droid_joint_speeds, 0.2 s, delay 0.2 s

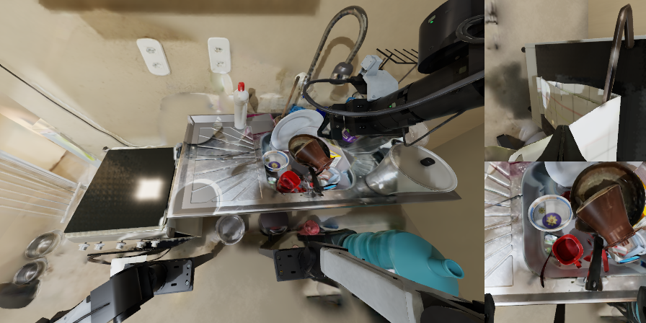R joints -13 78 98 -84 -6 -11, 277 -274 318, 46 1 -89, 0 -100 -1, 98. L joints 117 184 121 -35 39 27, -95 651 -278, 61 18 -77, 79 -1 62, 0. Camera 62 -10 550, 52 -7 -85, -8 -100 3

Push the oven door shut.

[0.00, 0.00, 0.00, 0.00, 0.00, 0.00, 0.00, -0.19, 0.21, 0.21, 0.21, 0.01, -0.31, 1.00]
